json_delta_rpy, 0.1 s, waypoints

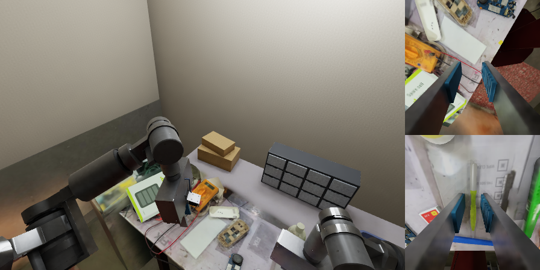R 266 -247 15, 1 0 -100, -62 -78 -1, 23. L 387 48 135, -1 -13 -99, -99 17 -1, 30. Base. Camera 55 1 643, 83 0 -56, 0 -100 0

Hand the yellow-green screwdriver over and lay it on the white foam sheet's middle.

{"right": {"position": {"x": -0.4, "y": 0.7, "z": -1.6}, "rotation": {"roll": -0.1, "pitch": 0.0, "yaw": 0.0}, "grip": 0.00}, "left": {"position": {"x": 0.6, "y": -0.1, "z": 0.7}, "rotation": {"roll": -0.6, "pitch": -0.3, "yaw": -0.1}}}
